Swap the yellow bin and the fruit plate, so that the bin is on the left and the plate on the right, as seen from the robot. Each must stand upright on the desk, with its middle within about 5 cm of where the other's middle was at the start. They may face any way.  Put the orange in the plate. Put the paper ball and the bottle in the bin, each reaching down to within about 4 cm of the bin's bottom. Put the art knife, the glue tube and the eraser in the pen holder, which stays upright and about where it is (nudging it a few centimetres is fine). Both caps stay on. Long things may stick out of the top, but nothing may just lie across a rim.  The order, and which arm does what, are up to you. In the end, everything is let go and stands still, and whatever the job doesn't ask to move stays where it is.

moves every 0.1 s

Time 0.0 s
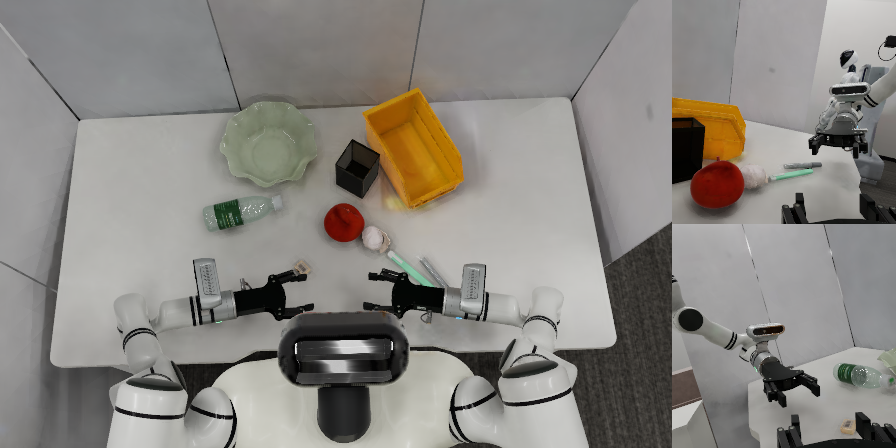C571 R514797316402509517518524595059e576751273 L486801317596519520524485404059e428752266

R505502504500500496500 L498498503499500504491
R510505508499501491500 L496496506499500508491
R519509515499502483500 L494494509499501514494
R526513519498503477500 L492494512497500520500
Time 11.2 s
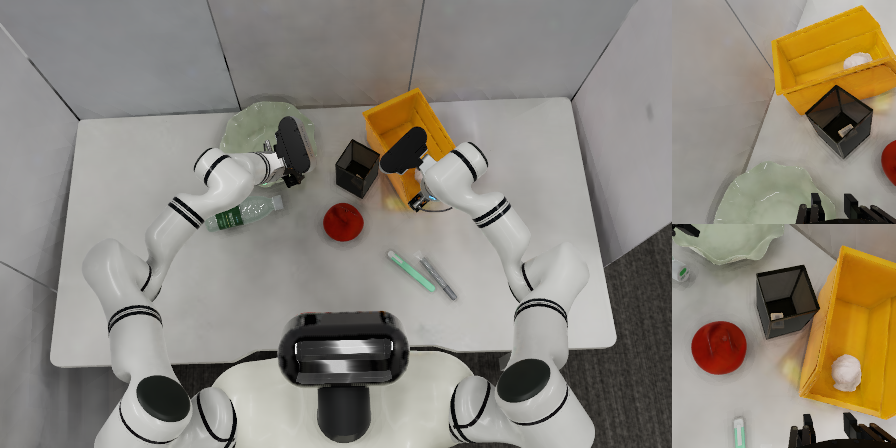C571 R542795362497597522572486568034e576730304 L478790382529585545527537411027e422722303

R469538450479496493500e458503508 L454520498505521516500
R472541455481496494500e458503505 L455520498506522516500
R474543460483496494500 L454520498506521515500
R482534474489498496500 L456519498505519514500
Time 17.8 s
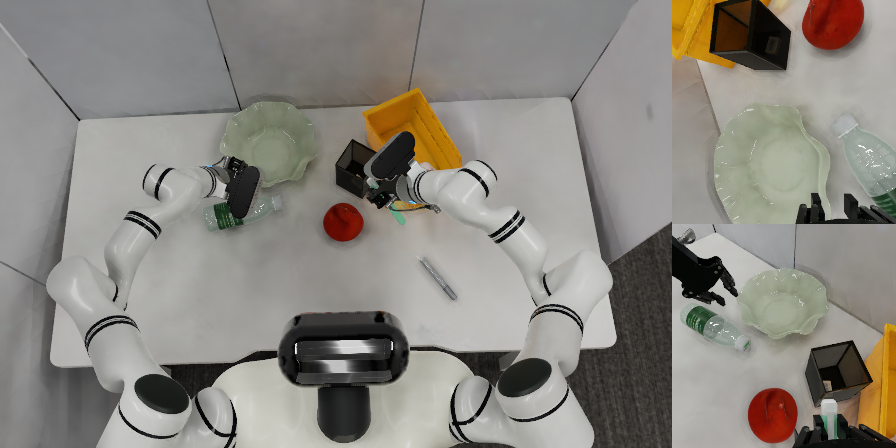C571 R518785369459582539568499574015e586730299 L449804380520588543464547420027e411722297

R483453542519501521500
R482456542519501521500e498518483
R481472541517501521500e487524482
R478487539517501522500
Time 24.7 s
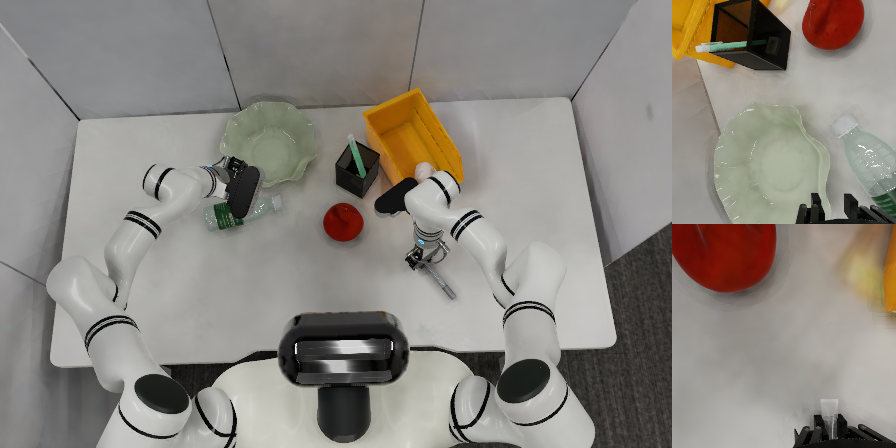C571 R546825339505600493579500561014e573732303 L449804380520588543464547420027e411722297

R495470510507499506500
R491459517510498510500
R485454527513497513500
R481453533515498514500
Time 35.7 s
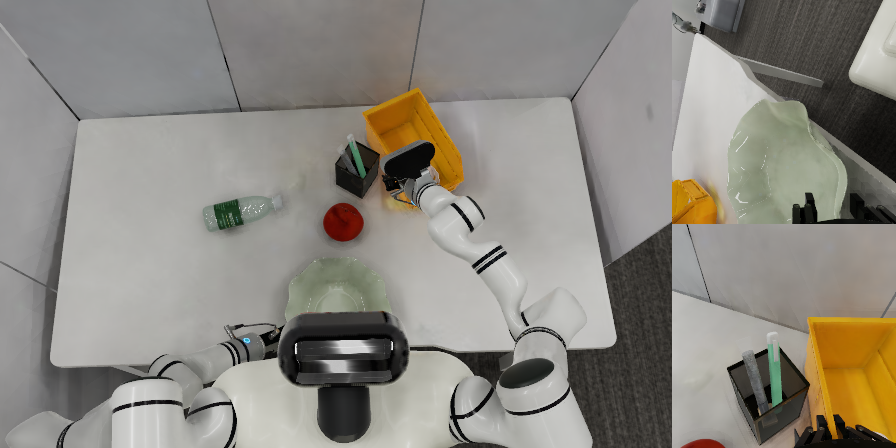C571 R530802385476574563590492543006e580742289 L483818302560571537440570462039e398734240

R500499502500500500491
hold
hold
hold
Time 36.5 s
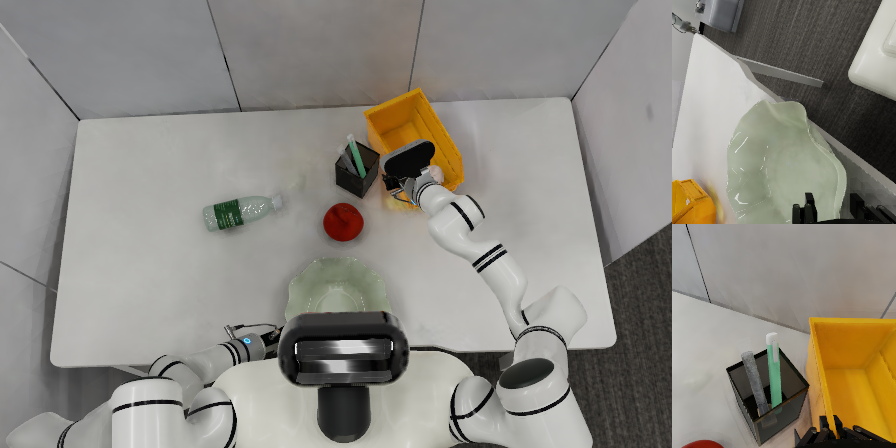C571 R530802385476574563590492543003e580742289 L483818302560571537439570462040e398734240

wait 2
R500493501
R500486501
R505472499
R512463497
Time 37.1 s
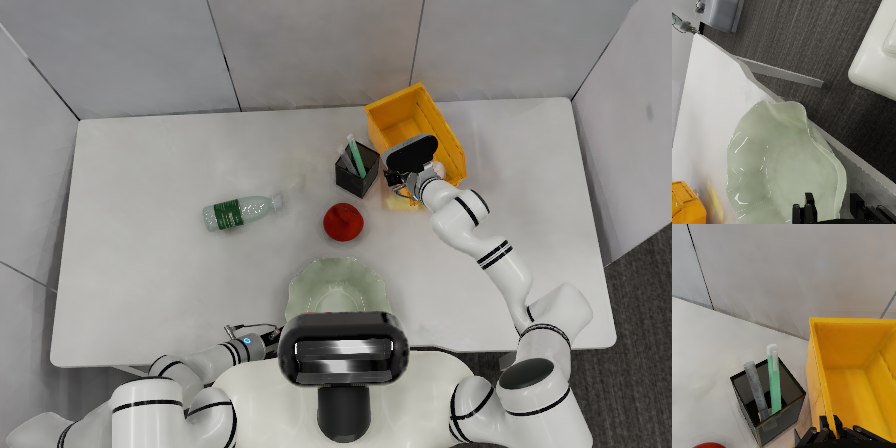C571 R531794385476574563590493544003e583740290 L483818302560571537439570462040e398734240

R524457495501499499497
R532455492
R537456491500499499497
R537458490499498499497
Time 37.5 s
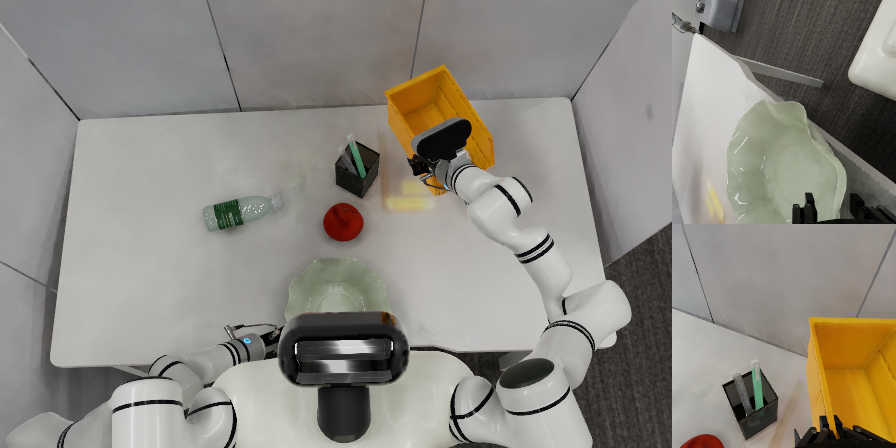C571 R543774382474574562589492546003e594733291 L483818302559571537439570462040e397733240

R522462483499492499497e525482495 L494493497
R509466476500487499497e522485493 L487486494
R489474465499479500497 L471479499498499500500
R479479460499473500497 L460475505497497499500
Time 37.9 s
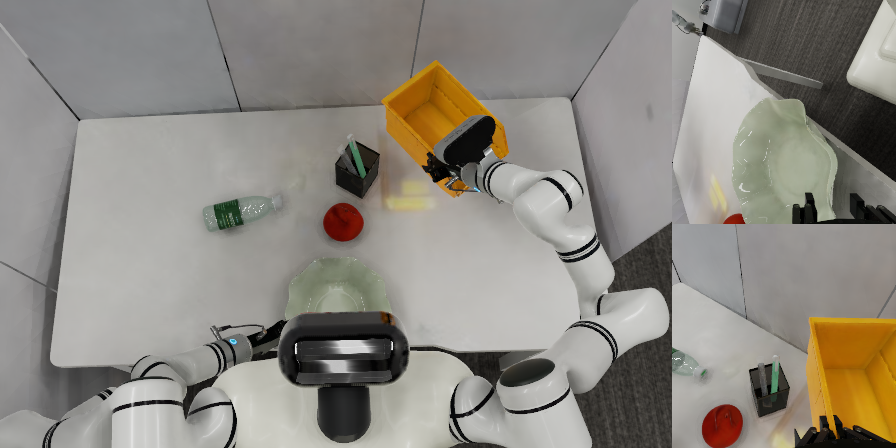C571 R544762373463574556577491563003e602726289 L478813300560571536440570461040e393727240

R472480458499472501497 L460468519493495499500
R471479458499472501497 L465464527489492499500
R470479457499470500497 L480452535487489498500e485452535
R470478458500470500497 L489446534484487498500
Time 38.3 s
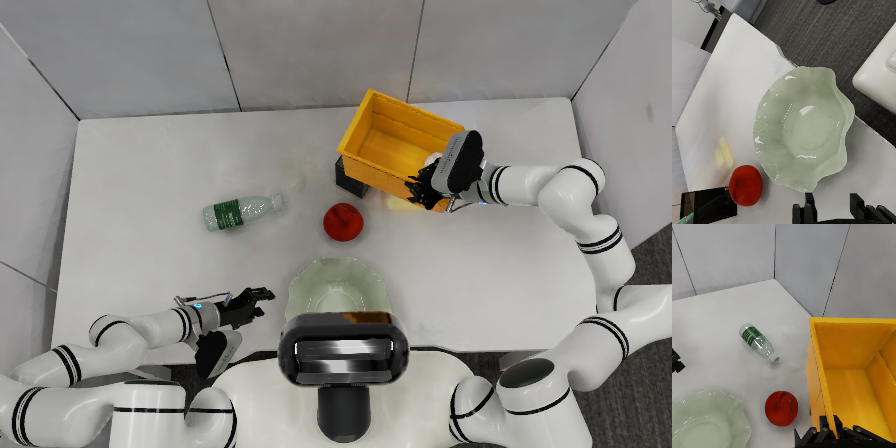C571 R530752353441574532538491592003e606719291 L465794312558575532451563440040e382704257

R470480459500472501497 L497442531483487497500
R470481460499472501497e487491520 L496442530482487497500
R477498468499477500497 L498440531482487497500
R481514475499483501497 L498440531482486497500
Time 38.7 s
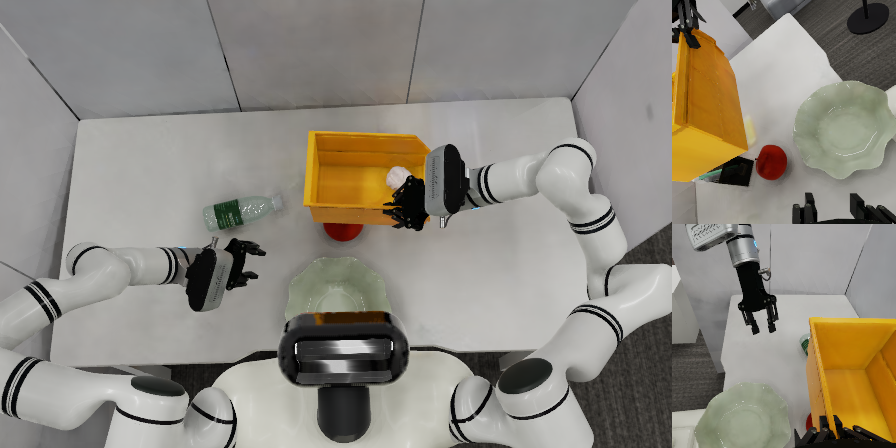C571 R520749338434574509503490600003e602717297 L463770325556580523469545416040e383687269

R490535485498492500497 L503443529483487496500e510479526
R495545493499497501497 L507447526483487496500e513486528
R499538497 L526465515484489496500
R498525498 L544480507486490496500
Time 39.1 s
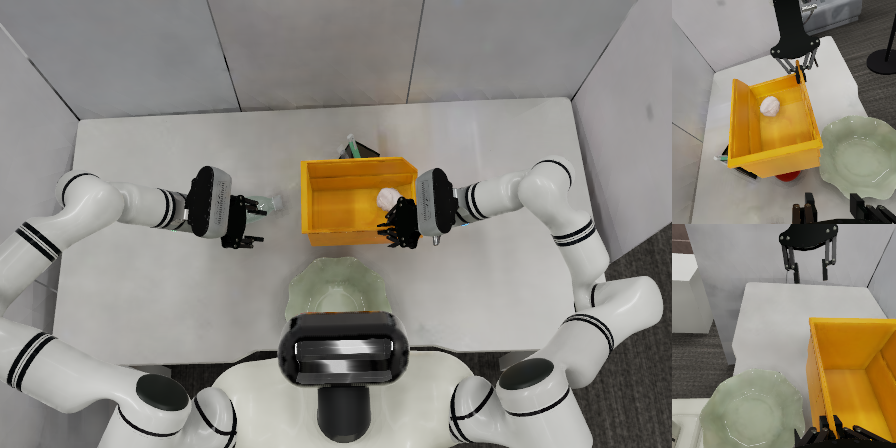C571 R519764336433574505497491600003e600725293 L469753335557581514491523403040e389681282

R497511499 L555496498487492497500
R498504498 L560504496489493498500
R498500499 L548505495493496498500
L534502497496498498500
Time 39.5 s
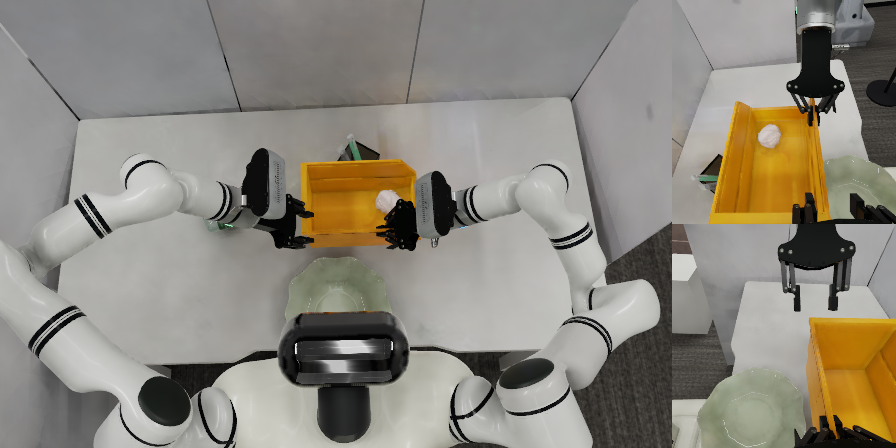C571 R519766336433574505497491600003e600726292 L489754334558581508502509400040e398681295

L515501499
L506499500
hold
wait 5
L507509501
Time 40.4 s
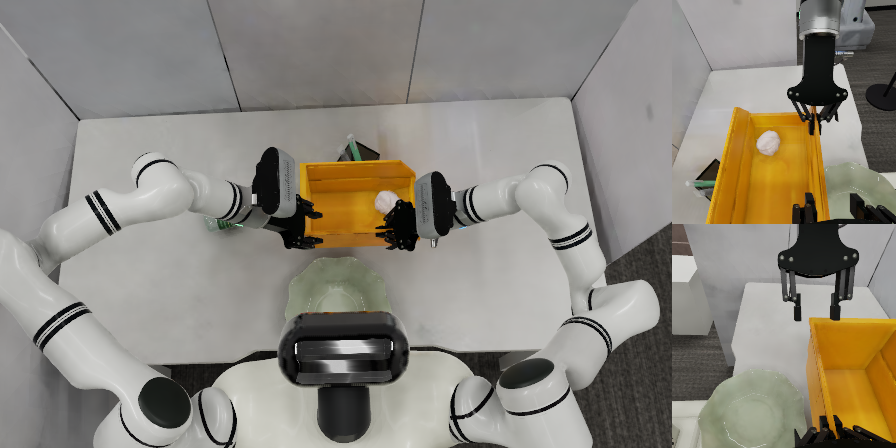C571 R519766336433574504497492600003e600727292 L492754334559581508503508400040e400682297

L513518501
L518524500
L521526502
L516519501500501500461
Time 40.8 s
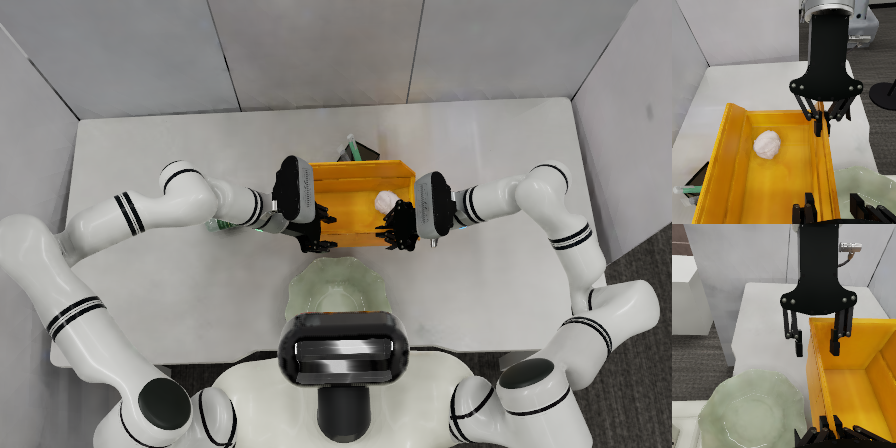C571 R519766335433574504497492600003e600727292 L499764335558581508503508400033e405686302

L511511500500501500461
L505505500500500500474
L502501499500500500494
hold
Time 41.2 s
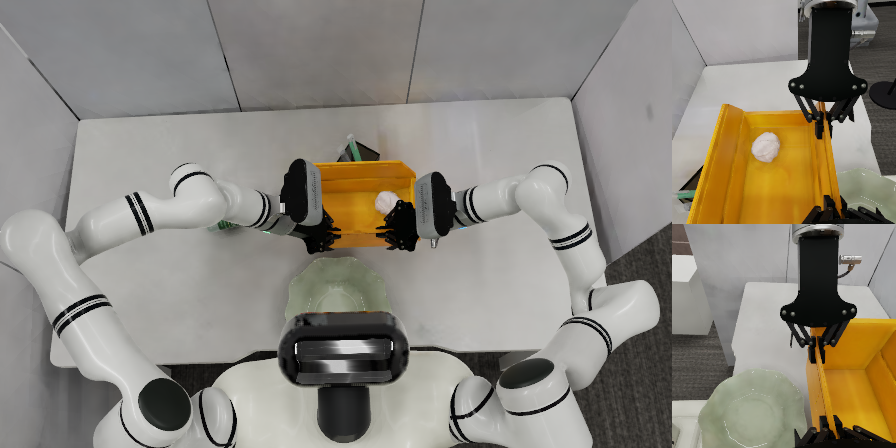C571 R519766335433574504497492600003e600727292 L501766335558581508503508400004e406688303

hold
R499499500500500500535
R499499500500500500535
R501501500500500499526
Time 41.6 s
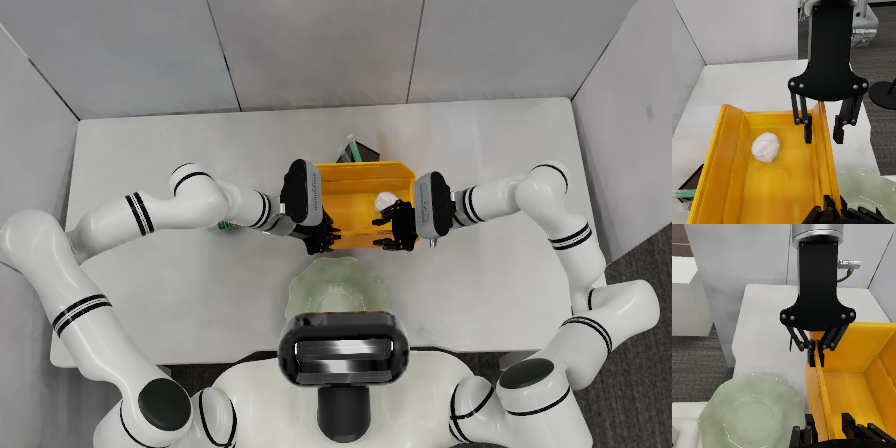C571 R518765335432574504497491600034e600727292 L500766335558581508503507400004e406688303

R502502501500500499507
R502502501
R503503500
R504495501
R505487501
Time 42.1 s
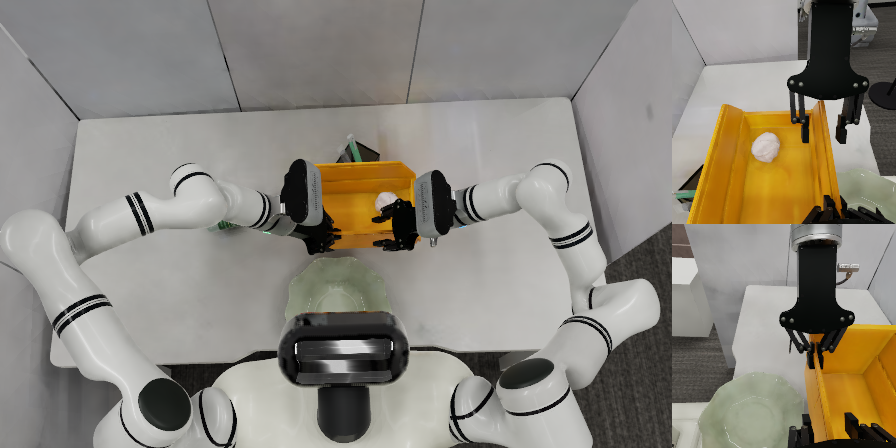C571 R518763336432573504497491600037e600726292 L501766335558581508503507400004e406688303

R518482505499502499500 L494499507500498500497
R530481507499503498500 L488499514500496500497
R541494512498505497500 L474499528500491500497
R545507515498505497500 L465499536500488500497
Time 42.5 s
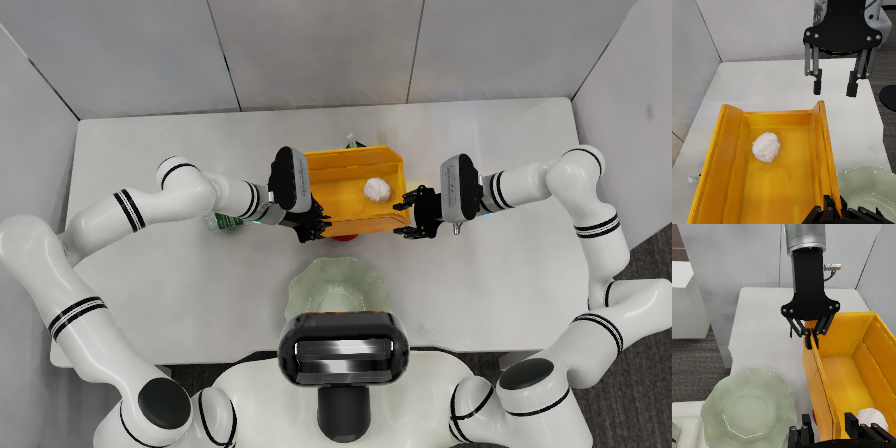C571 R529758340433574506501492600037e604721292 L494765343558580513511508401004e404688302

R531528516497507497521 L459498543500486500497
R512541515497507497521 L458498543499486500497
R495553514497507498513 L458498544499486500497
R487558515497507498500 L458498543499486501497
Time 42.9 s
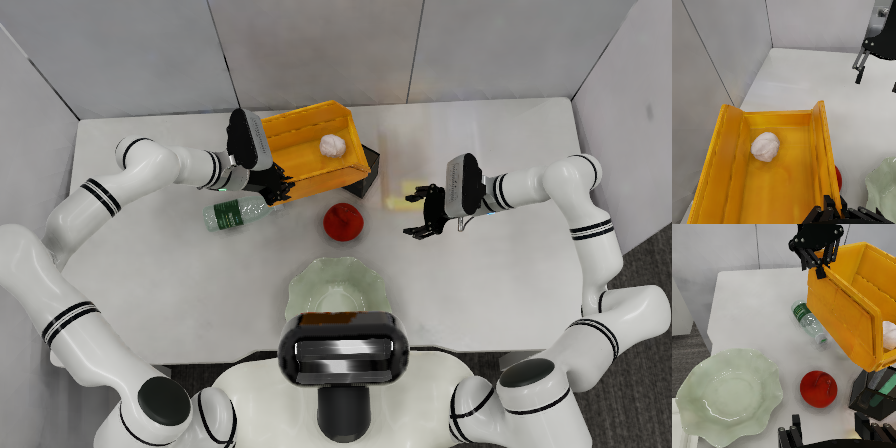C571 R533775347436576511511495599058e601726290 L477763362554580525531508405004e401689299

R483561514497506498500 L461503541499487500497
R482560514497506498500 L465509538499488500497e504516504
R482556513497506498500 L472526529499490500497
R483553513498506498500e469519504 L476542523499492500497
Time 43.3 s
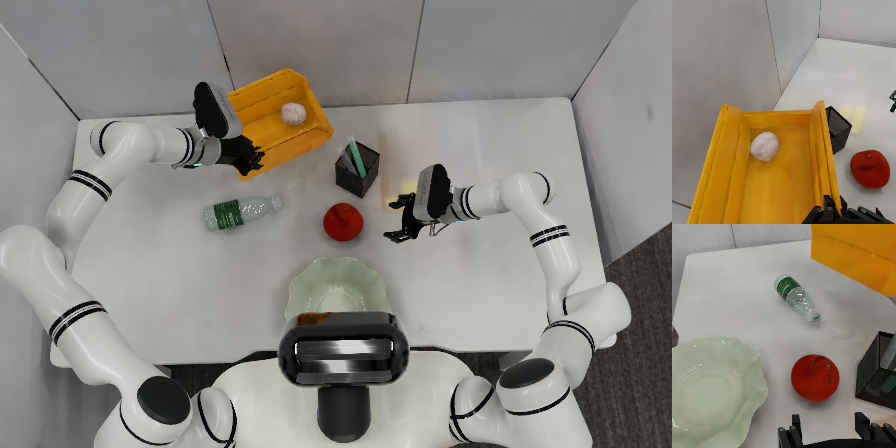C571 R526798353439578514520498598058e592734291 L463769378549580534545509411004e403695301

R487539509498504499500e475514503 L481552517498493500497
R490526503 L484555516498494500497
R496512502 L492554508498496499497
R500504500 L498551503499497499497
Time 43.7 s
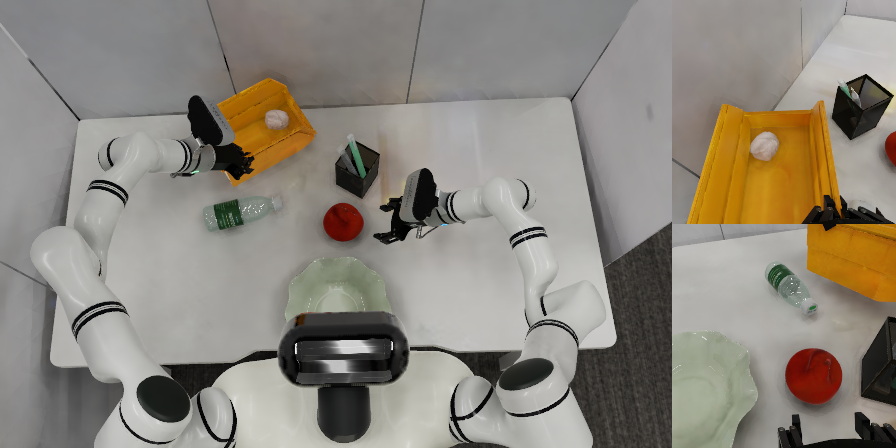C571 R522807355439578514523500597058e585738292 L456790384546581537552509415004e410708303

R501502499 L502540499
R502502499 L503532497
R502502499 L503519498499500499533
R502502499 L503511498498500499533
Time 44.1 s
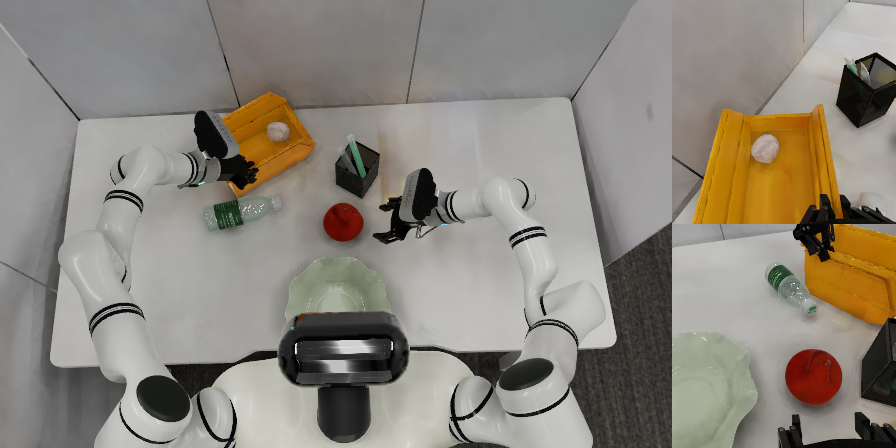C571 R522807356439578514523500597058e585737292 L456801385546581537552509415020e415715304

R502502498 L503505498499500499525
R503502498 L503504496499500499507
R502502498 L500503497
R502502498 L499503497
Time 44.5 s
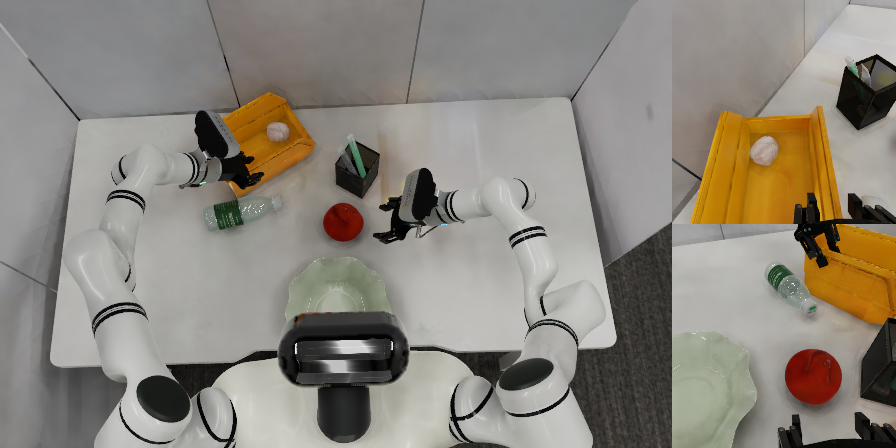C571 R522807356439578514523500597058e585737292 L456801385547580537553508415035e416716304

R502502498 L500503497
R502502498 L500502497
R502502498 L500502497
R502502498 L500502497
R502502499 L499502497
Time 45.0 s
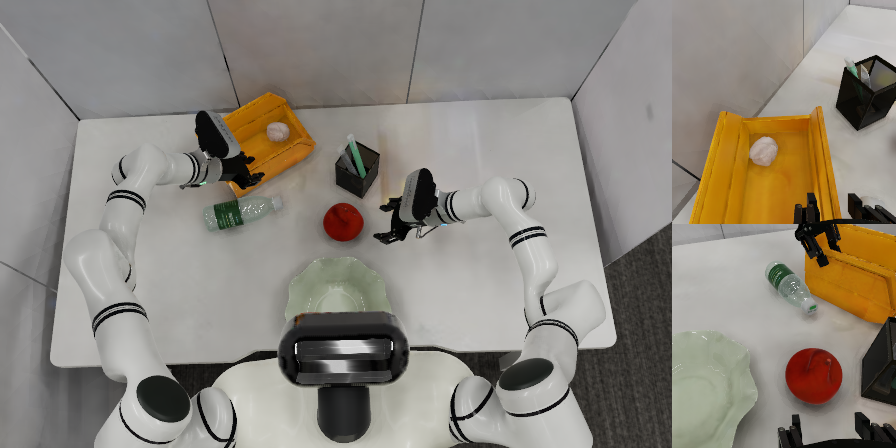C571 R522807355440578514523500597058e585737292 L457801385547580537553508415035e416716304

R501501499 L499502497
L499503497
L499503497
L499503497
L499503497
L499503497
L499503497
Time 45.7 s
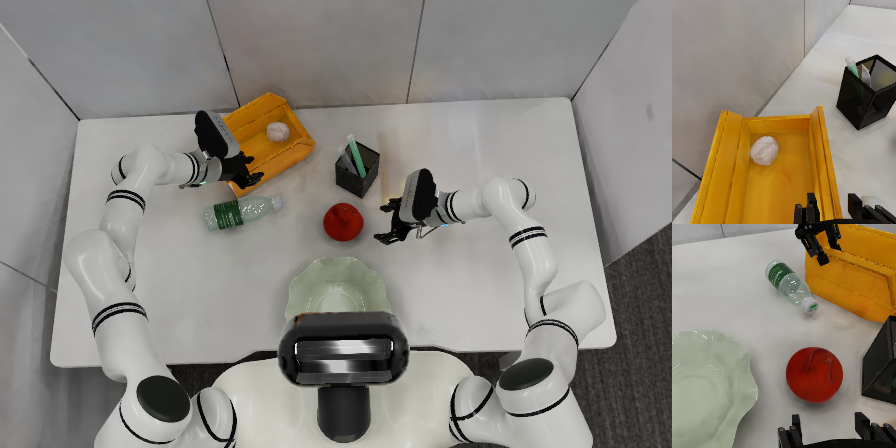C571 R523807355440578514523500597058e585737292 L456801385547580537553508416035e416716304

L500502497
L501502497
L501502497
L500502497
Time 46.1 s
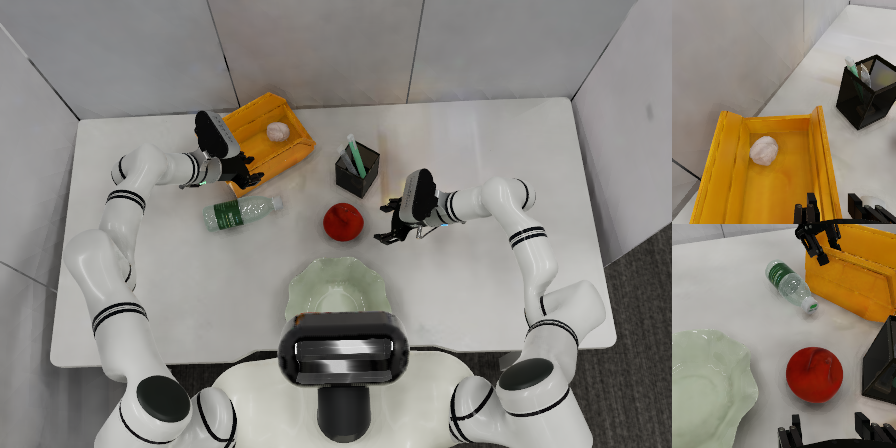C571 R523807355440579514523500597058e585737292 L456801385547580537553508415035e416716304

L500502497
L499503497
L498503497
L498503497
L498503497
L494494493
L490486489
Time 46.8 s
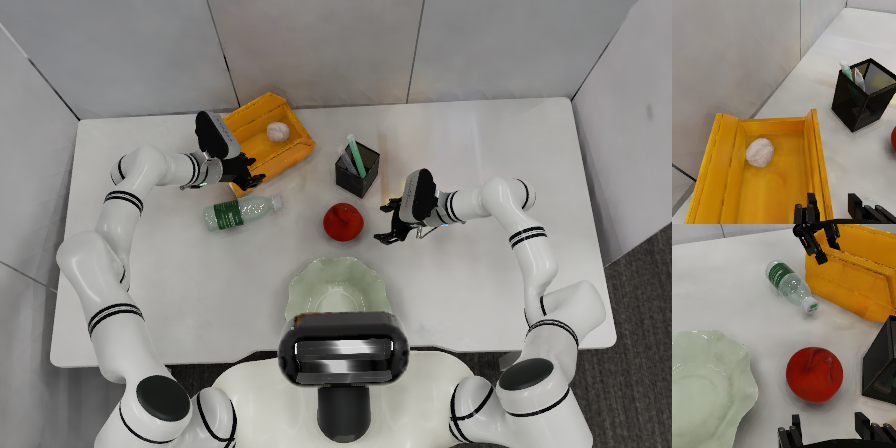C571 R523807355440579514523500597058e585737292 L457799383548580536552507415035e413714303

L490472484500501501500
L495462477499502501500
L511476472499505500524
L523496469499506500524
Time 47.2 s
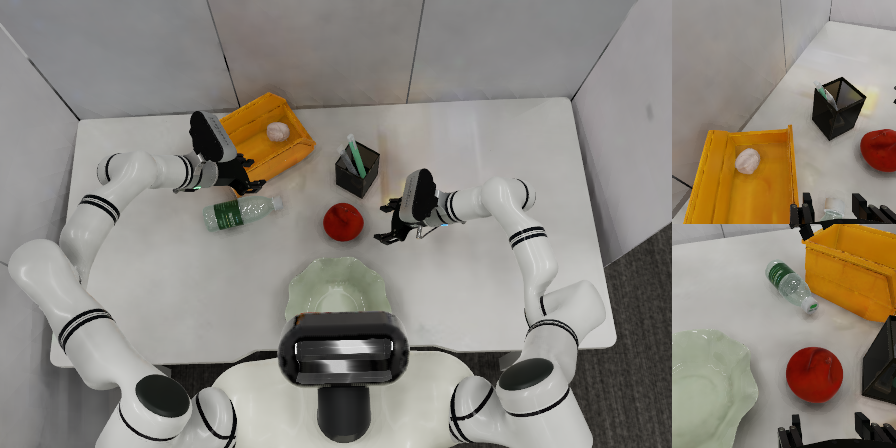C571 R523807355440579514523500597058e585738292 L459787375550580534550506413044e402706298

L535522462497506499514
L538535463498506498500
L540542461497507498500
L541540463497506498500
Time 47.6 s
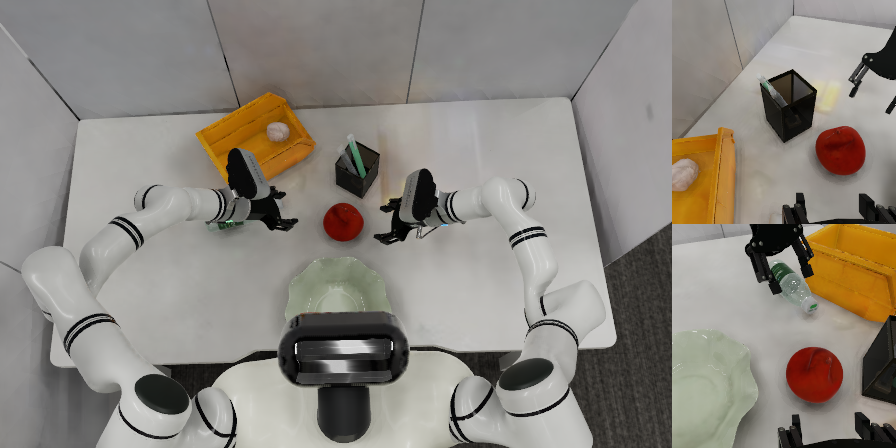C571 R523807355440579514523500597058e585738292 L477800359555579526541502409058e404713296

L531529473498504498500e511526496
L521520480498504498500e508521495
L509511490
L503505494
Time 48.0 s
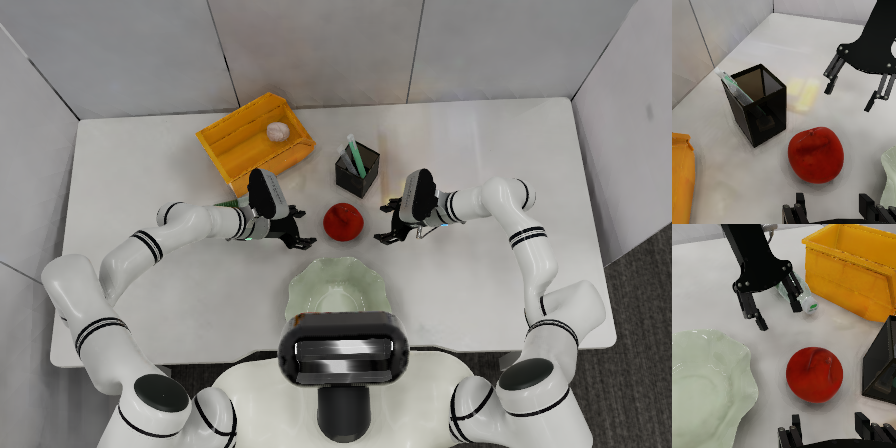C571 R523807355440579514523500597058e585738292 L484807353558578523537500407058e407720295

L499502497
L499502498
L499502498
L499502498
L499502498
L499502498
L499502498
L499502497
L500502497
L500501498
L500501499
L500501499
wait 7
R496506501 L503506502
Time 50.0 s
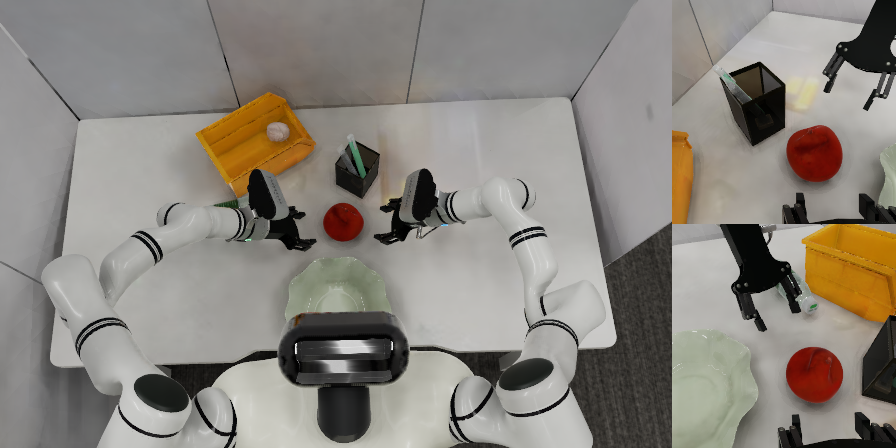C571 R523808355440579514523500597058e585738293 L484808353558579522537500407058e408720295

R492511503 L507512504500501501500
R484518504 L515518505500503500500
R479522505 L520522506500504499500
R478522504 L521521505
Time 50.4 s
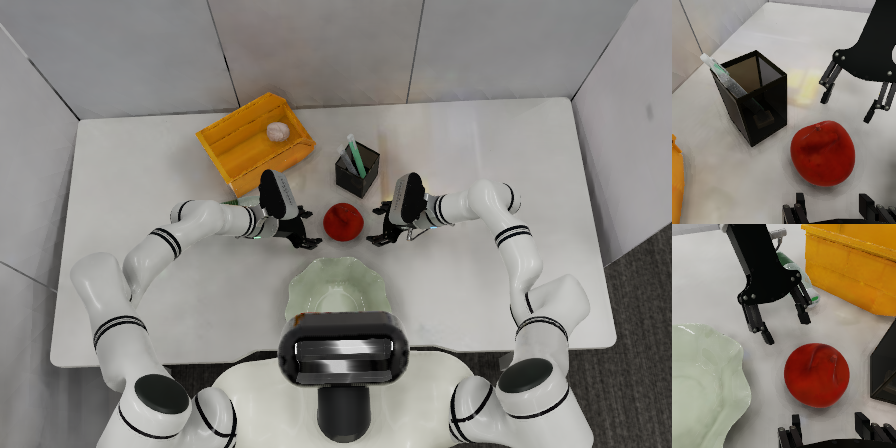C571 R518816357440579514523500597058e579738295 L488816356557579521533501406058e416726298

R478519504 L522519504499502499500
R481515504 L518516503
R483513503 L517513502
R487509503 L512510502
